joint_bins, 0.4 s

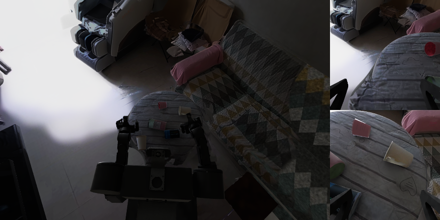R joints -7 13 7 -111 -13 14 64, 445 -165 164, 74 25 -62, 41 -90 13, 93. L joints -3 -6 2 113 5 0 -43, 437 238 168, 92 1 -39, 0 -100 -2, 99. Camera -105 -36 1234, 51 3 -86, 4 -100 0

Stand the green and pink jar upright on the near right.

108 125 153 140 126 142 153 236 128 128 128 128 128 128 128 253
